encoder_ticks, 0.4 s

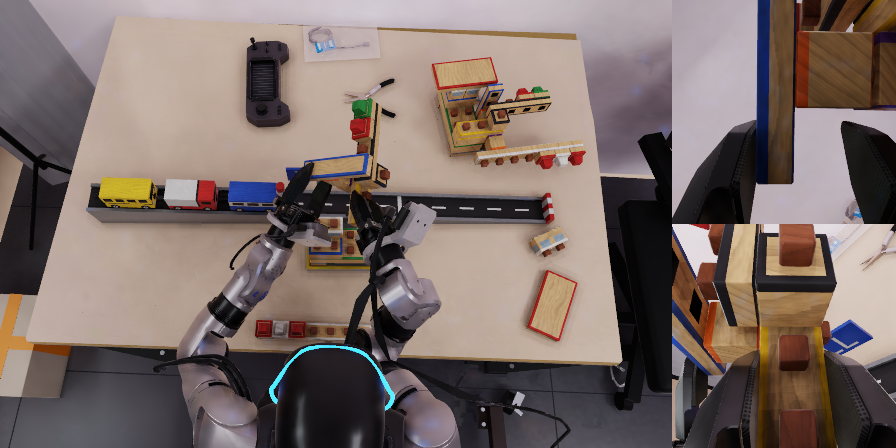R joints -64 19 -31 -29 92 68 -86, 358 -31 258, 91 35 -21, 6 -62 -78, 31. L joints -47 34 -27 -4 16 2 12, 399 42 260, 78 -47 41, 3 -62 -78, 43. Camera 49 -6 985, 34 2 -94, 6 -100 0
1317,2264,1693,1722,3094,2825,1065,31,1514,2437,1743,2002,2226,2076,2181,43

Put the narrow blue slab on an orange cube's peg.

1335,2245,1715,1724,3091,2797,1055,0,1514,2438,1747,2005,2225,2073,2188,45
